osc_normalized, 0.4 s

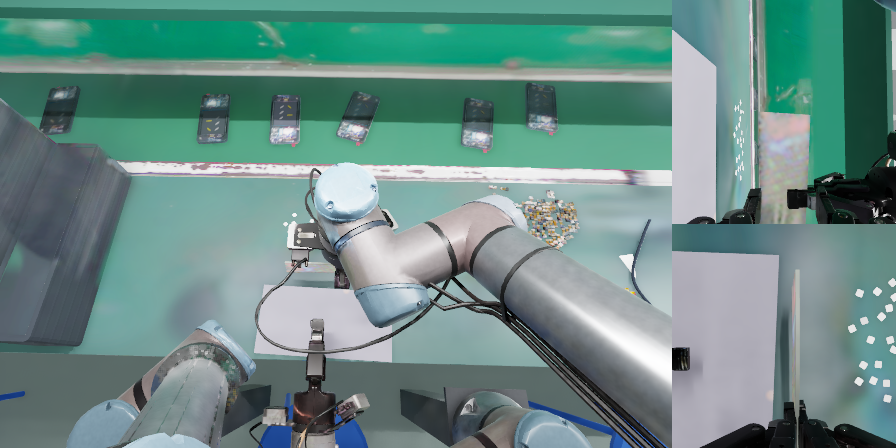R 300 -12 105, -1 0 -100, 100 0 -1, 3. L 183 31 91, 100 0 1, -1 -3 100, 45. Camera 104 -7 765, 40 1 -92, 2 -100 0

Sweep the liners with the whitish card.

[0.016, 0.073, -0.183, -0.001, 0.006, 0.000, 0.95, -0.377, -0.026, -0.332, -0.016, -0.002, 0.001, 0.26]
